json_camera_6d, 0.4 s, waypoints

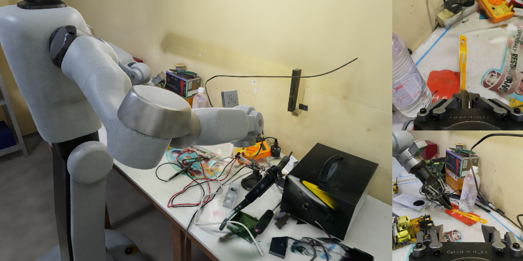R 52 -40 1030, -22 -8 97, 97 -12 21, 60. L -48 -39 1331, 68 70 21, -33 54 -77, 12. Camera 684, 0 -87 -49
{"right": {"position": [0.052, -0.040, 1.030], "rotation": [-0.097, -0.990, -0.104, 0.972, -0.117, 0.205], "gripper": 0.060}, "left": {"position": [-0.048, -0.039, 1.331], "rotation": [0.658, -0.457, -0.598, -0.326, 0.544, -0.773], "gripper": 0.012}}

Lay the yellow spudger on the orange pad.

{"right": {"position": [0.052, -0.040, 1.030], "rotation": [-0.097, -0.990, -0.103, 0.972, -0.116, 0.204], "gripper": 0.060}, "left": {"position": [-0.061, -0.033, 1.378], "rotation": [0.628, -0.383, -0.677, -0.428, 0.556, -0.712], "gripper": 0.000}}
